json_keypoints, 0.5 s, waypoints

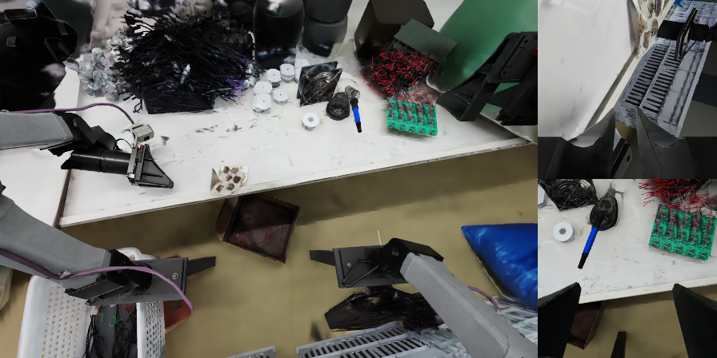R 270 -357 308, 85 -2 -53, -2 -100 0, 87. L 238 247 48, -1 -89 -46, -9 -46 88, 19. Camera 56 -4 551, 33 -4 -94, -6 -100 2
{"right": {"points": [167.8, -354.6, 370.8, 270.8, -303.1, 307.7, 268.5, -410.1, 307.4]}, "left": {"points": [239.2, 353.8, 103.7, 235.7, 238.5, 65.3, 239.4, 256.5, 30.7]}}

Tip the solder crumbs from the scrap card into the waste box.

{"left": {"points": [243.6, 343.9, 82.6, 239.7, 226.0, 53.3, 244.1, 240.9, 18.1]}}
